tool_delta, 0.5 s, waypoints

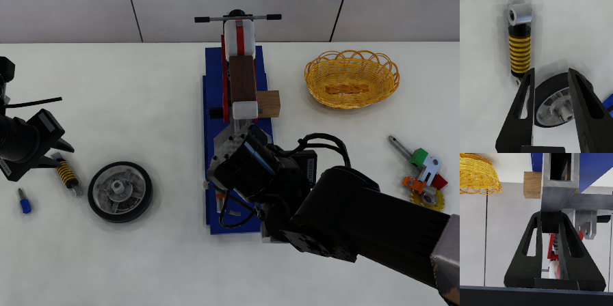R 57 547 278, -4 66 75, -100 0 -5, 16. L -281 617 304, 26 94 23, 71 -35 61, 32. Camera 684, 0 89 45, 100 0 0

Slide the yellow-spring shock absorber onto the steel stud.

R500500500500500500484 L520470502497497508501
